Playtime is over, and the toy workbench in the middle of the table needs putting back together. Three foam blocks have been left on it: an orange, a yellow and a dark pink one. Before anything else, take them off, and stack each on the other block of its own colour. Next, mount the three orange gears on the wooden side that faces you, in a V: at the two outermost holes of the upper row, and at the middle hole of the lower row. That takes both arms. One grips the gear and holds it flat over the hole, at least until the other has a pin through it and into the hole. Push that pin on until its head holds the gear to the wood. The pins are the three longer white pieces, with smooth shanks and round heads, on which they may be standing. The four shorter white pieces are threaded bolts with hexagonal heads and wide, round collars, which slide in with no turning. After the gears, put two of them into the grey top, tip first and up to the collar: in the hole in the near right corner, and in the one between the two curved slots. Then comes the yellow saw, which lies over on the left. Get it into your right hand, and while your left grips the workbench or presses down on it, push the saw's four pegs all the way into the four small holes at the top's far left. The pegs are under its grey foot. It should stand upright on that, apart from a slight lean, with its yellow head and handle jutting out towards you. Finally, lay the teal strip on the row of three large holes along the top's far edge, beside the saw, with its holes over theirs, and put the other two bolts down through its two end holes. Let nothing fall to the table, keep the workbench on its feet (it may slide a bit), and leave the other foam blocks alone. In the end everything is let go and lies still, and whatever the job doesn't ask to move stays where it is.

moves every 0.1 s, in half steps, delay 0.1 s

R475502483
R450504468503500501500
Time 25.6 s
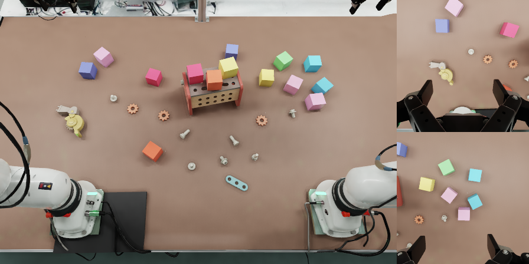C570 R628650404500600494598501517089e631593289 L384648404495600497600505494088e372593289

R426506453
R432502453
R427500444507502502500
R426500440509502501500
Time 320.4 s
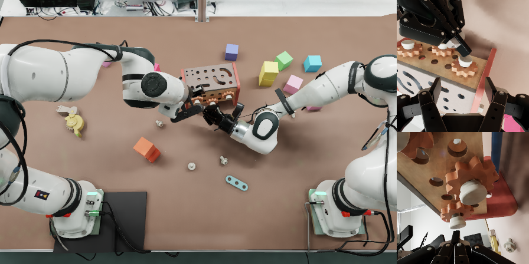C570 R492732363414494551483597482000e644667350 L489720367527589537410537478068e389598297

R492502502
R494502500
R494502500
R494504500
R494504502
R492504502
R494502502
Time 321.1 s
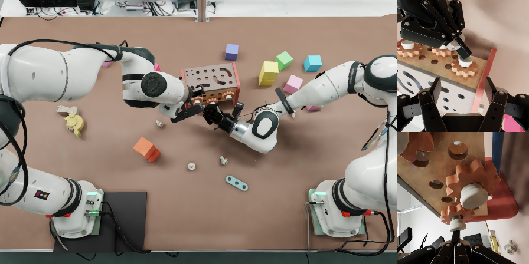C570 R492732364414495551483597482000e644667350 L489720367527589537410537478068e389598297

R495500504
R497500505
R497498505
R498498507
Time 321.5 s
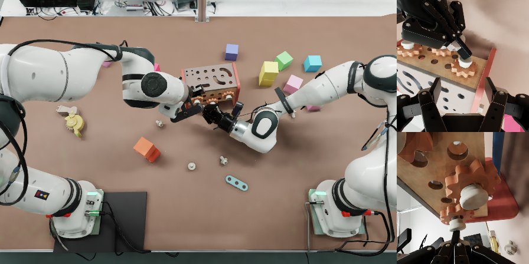C570 R492732364414495551483597482000e644667350 L489720367527589538410537477068e389598297

R498498507
R500498506
R500496506
R500496506
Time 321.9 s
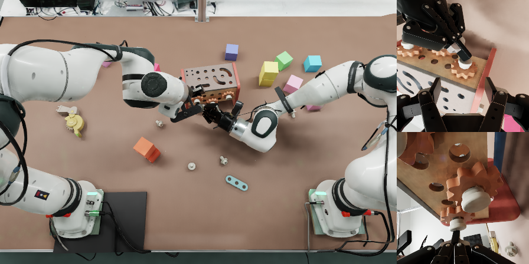C570 R491732365414495551483597482000e644667350 L489720367527589538410537477068e389598297

R502496506
R502496506
R502496508
R504496507
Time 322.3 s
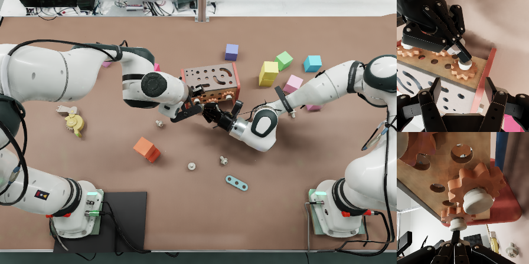C570 R491732365414494551483597483000e643667350 L489720367527589538410537477068e389598297

R504496507
R504496505
R505496503
R505496503
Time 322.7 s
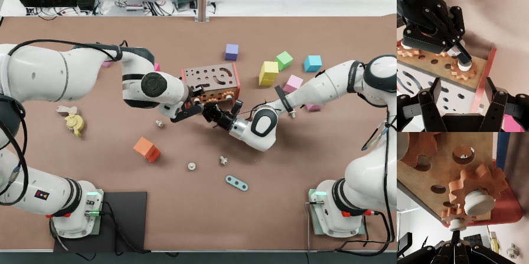C570 R491731366414494551483597483000e643667350 L489720367527589538410537477068e389598297

R505498503
R505498503
R505498503
R505498503
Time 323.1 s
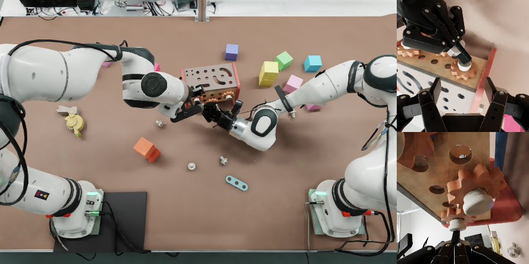C570 R491732366414494551482597481000e644667350 L489720367527589538410537477068e389598297

R505498503
R503496501
R502496499
R502496499
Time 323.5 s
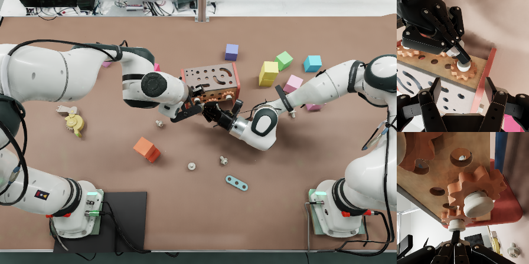C570 R491731366414495551483597481000e644667350 L489720367527589538410537477068e389598297

hold
hold
hold
hold
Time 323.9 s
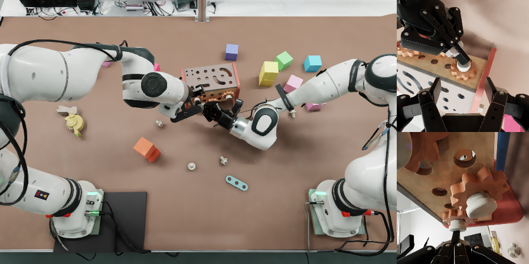C570 R492731366414495551483597481000e644666350 L489720367527589538410537477068e389598297

hold
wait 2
R503496484 L491476484499496498500
R505490469 L481454468497492497500
R506490467 L478446463497490497500
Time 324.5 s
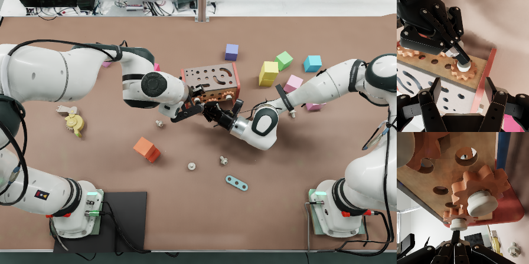C570 R492731365414494551482597481000e644665350 L489720366528589537411538476068e388597296

R508486460 L447450460494478496500
R511482456 L418462461489466493500
R537478459508492493500 L404482470487460494500
R563474461516482491500 L402494477487460494500
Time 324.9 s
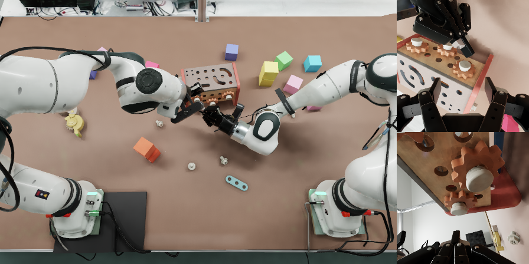C570 R492729358413494549482596479000e646663349 L485714361528590533417540461068e386594286

R579474470519476487500 L415500484490464495500
R592478472520470485500 L424504485490466495500
R598484470520466483500 L427506488487466494500
R591488468518466484500 L429506489487466494500
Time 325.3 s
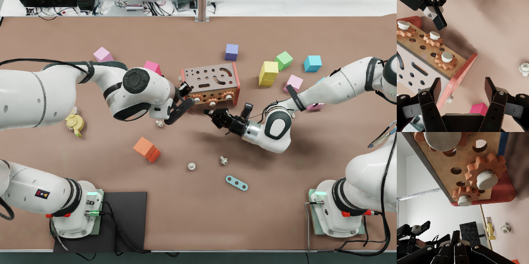C570 R504727354408497538490598484000e655655345 L476715359525592531427539444068e384592278

R589498471515466481500 L427506490490466495500
R586506472514466479500 L429504487490464495500
R581508476513468477500 L432502484490464495500
R582512486511470475500 L431502482488462495500
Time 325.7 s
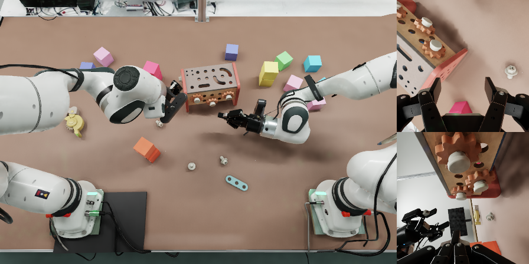C570 R517730351403504526501599488000e663645340 L469716359524593529437538432068e382592275

R582514494510470472500 L431502480488460495500
R578514500510472472500 L432502480488460495500
R580514512509474470500 L428504479488458495500
R580514518508474468500 L426504478486456496500
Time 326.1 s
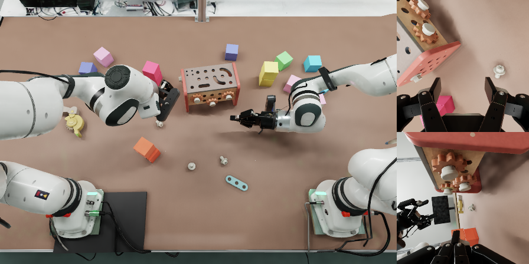C570 R530734349402518513517598491000e667634332 L461718359523594527452535420068e381591272

R568510522507476470500 L430504479486460496500
R566506535508476466500 L427502477486458496495
R567504544507476462500 L425504476486456496495
R550498538507480468500 L436502477489462497495
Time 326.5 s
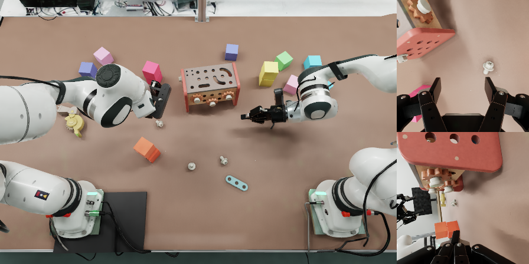C570 R542738352406534502533594494000e666624325 L453719358521595524469530410065e379591269

R550492549507478464540 L429504477487458498500
R550490557508476460540 L423504477486452496500
R550486564508474453540 L412506476484446497500
R546480569509472451540 L405508478484444497500
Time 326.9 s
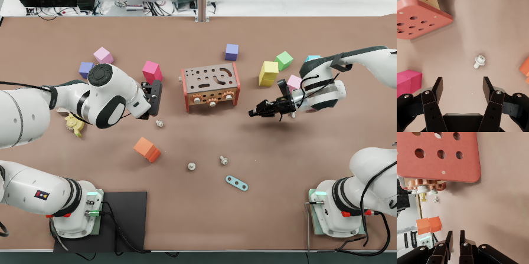C570 R553740358416553492554584497027e657611317 L444721356518596520491522403062e377591265

R542480564509472449529 L400508478484442497500
R542482558508472447516 L401506480484440497500
R548486550510474446505 L402506477485440499500
R554490543508474447500 L405506478483440499500e483506449
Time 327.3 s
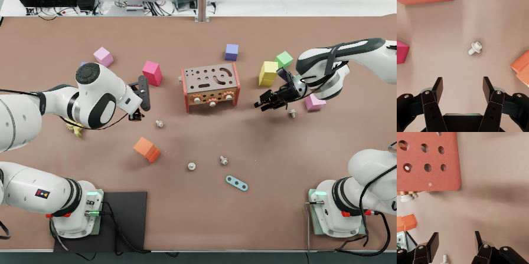C570 R562740365435574483574567505056e643602309 L433724354516597516519513403062e376591261

R565494538509476449500 L406508476485440499500e486506450
R574498535509478449500 L407508478485440499500
R582502532508480453500 L408508477485442501500
R585504527507482456500 L413508478486444502500
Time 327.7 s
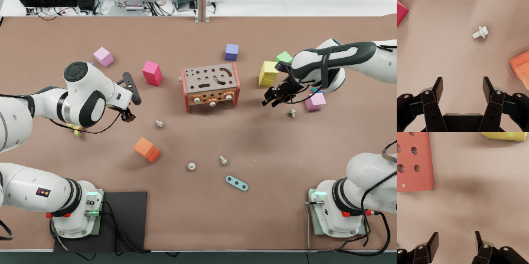C570 R575741368461590480590542513057e634598303 L421726352513598512545505411062e375591258

R564504523506484467500 L430504479490456501500
R564504521507484468500 L434502479492458501500
R569506520506484467500 L436502479492458501500
R571508517506484467500 L436502479492460502500
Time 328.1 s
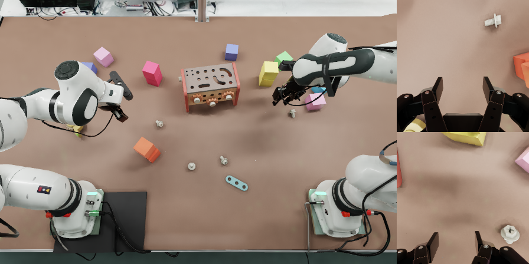C570 R588742369479596481595524518057e632597300 L413727351511599509563500422062e375592256

R576506515506484467500 L436502479492460502500
R582506511506484467500 L436504479492458502500
R587508510505484465500 L434504479490458503500
R559506508505486475500 L450502481494468502500
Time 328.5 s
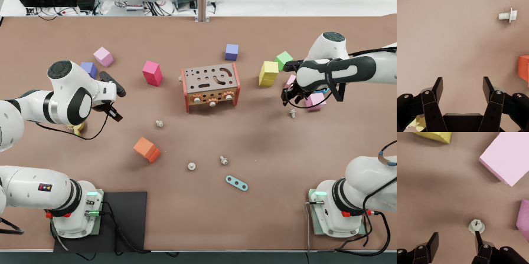C570 R602743370498598482598506521057e631596299 L405729350509599506576497435062e376592255

R528504508502488487500 L441502481493464504500
R505502509503488495500 L432504478491454505500
R497502509501488497500 L419506476489446506500
R495502510501488497500 L410508475490442508500
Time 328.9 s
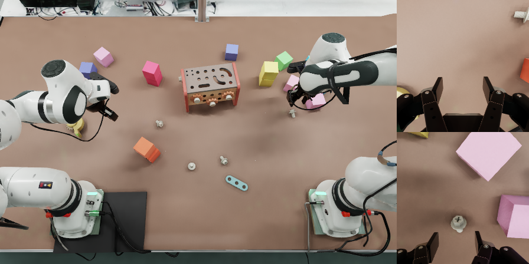C570 R606743369503598483598501522057e631596298 L400730349508600504585495448062e377592254

R495502510501490497500 L408510475490442509500
R493502511502492499500 L407510473489442510500
R493502511 L407510473489442512500
R495502510 L407510473490442514500
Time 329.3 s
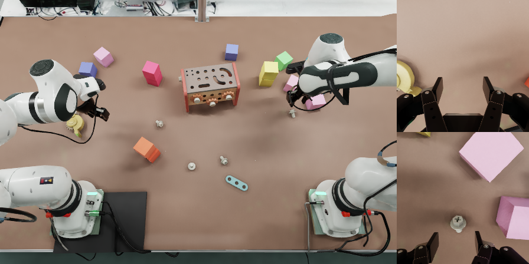C570 R606743370505599484597499525057e631596298 L387732348507600499597493477062e379592255

R497502509 L407510473490442514500
R498504507 L409512471488442514500
R497506505 L409512471488442516500
R497506503 L411514472488442516500
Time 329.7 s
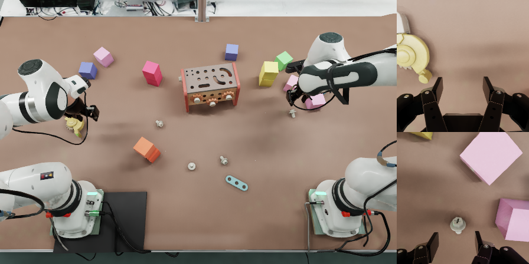C570 R606743371505599484597499526057e630596298 L377733346504600497600496503062e381592256

R496506501 L436512477492458513500
R496506501 L442514477491462511500
R496506501 L448516477491464511500
R496506501 L448516477489464512500
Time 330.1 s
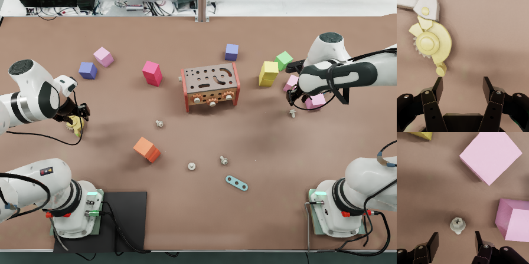C570 R606743371505599484597499526057e631596298 L367734345501600495597500525062e383592258

R498504501 L460514479490474509500
L465514482490478508500
L470512485492480507500
L470512486492480509500e514500523
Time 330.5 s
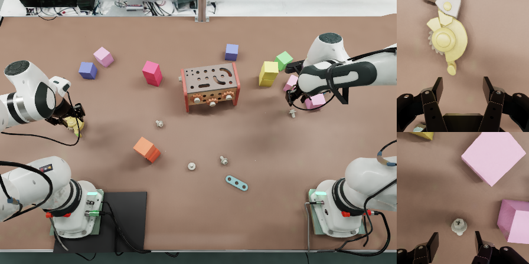C570 R605744371504599484597500526057e631596299 L362735343499600492593504537062e383592260

L473510488492482509500e514500523
L474508490492482509500
L474508492494482506500
L474508492494482506500
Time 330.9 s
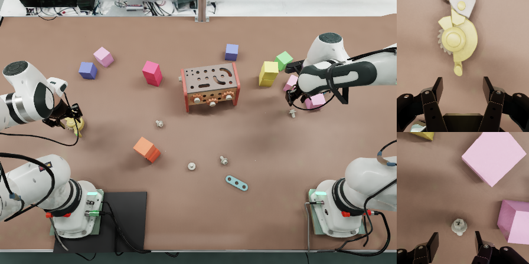C570 R605744371504599484597500526057e631596300 L358736342498600491589506546062e385592262

L480508492493486504500
L487508492493492504500
L491508492493494504500
L494506494495496504500
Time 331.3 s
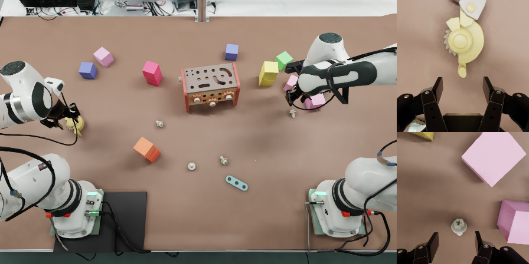C570 R605744371504599484597500526057e631596300 L356736342498600490587507549062e385592263

L494506494495496504500
L494504494495496504500
L494504494495498504500
L496502495
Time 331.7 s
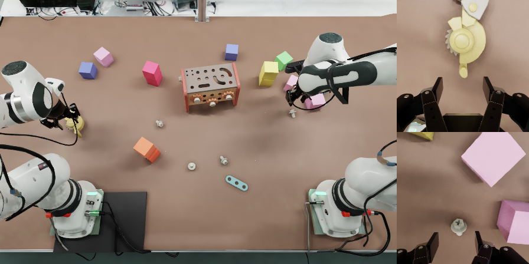C570 R605744371504599484597500526057e631596300 L356737342496599489586509550062e385592264

hold
hold
hold
hold
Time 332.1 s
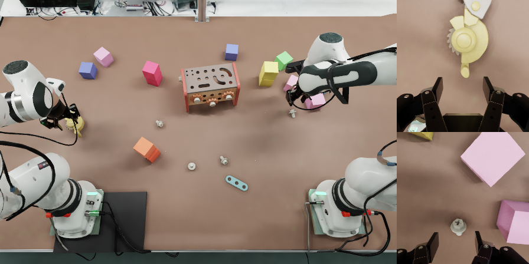C570 R605744371504599484597500526057e631597300 L356737341496599488586510550062e385592265

hold
R499520498
R499540496
R499540496
R498554492
R496558493
R496552493
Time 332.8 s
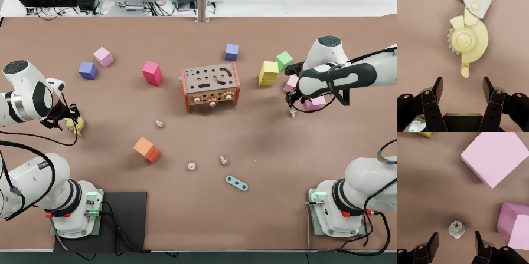C570 R606748371505599485596500528057e632598303 L356737341496599488586510550062e385592265

R493550492497506499500
R491544492
R489538493
R490534495
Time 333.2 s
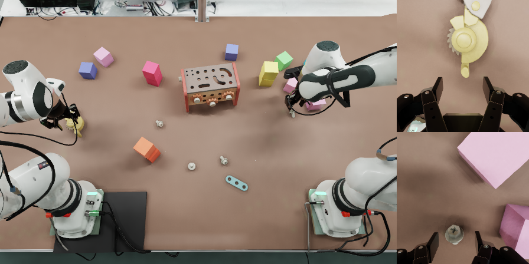C570 R607753370504599484596501528057e634600307 L356737341496599488586510550062e385592265

R490532495
R491530497
R491528497
R491526497
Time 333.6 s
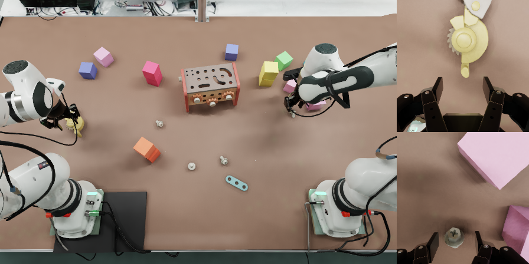C570 R607755369504599484596501528057e635601308 L356737341496599488586510550062e385592265

R491524497
R491522497
R491522497
R491520497
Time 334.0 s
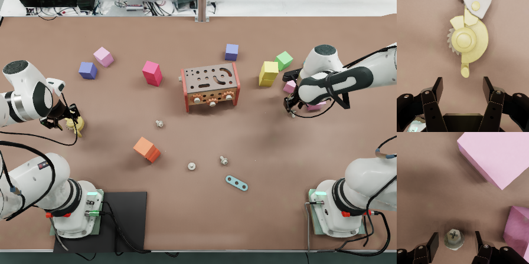C570 R607756369504599484596501528057e635601310 L356737341496599488586510550062e385592265

R491518497
R491518497
R491516499
R491514499
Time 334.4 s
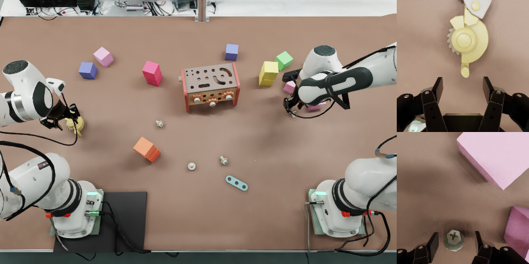C570 R607757369504599484596500528057e635602310 L356737341496599488586510550062e385592265

R494510500
R497504503
R499500504
R501498504
